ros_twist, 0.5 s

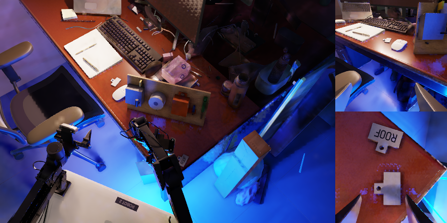R 293 -58 37, 9 -42 -90, -98 -20 -1, 64. L 242 309 105, 98 4 -21, 5 -100 3, 88. Camera -153 -269 1244, 47 19 -86, 37 -93 0

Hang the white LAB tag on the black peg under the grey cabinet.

right_twist: {linear: {x: 0.001, y: -0.002, z: -0.004}, angular: {x: 0.00, y: 0.00, z: -0.01}}
right_gripper: {position: 0.063}
left_twist: {linear: {x: 0.000, y: 0.000, z: 0.000}, angular: {x: 0.00, y: 0.00, z: 0.00}}
left_gripper: {position: 0.088}
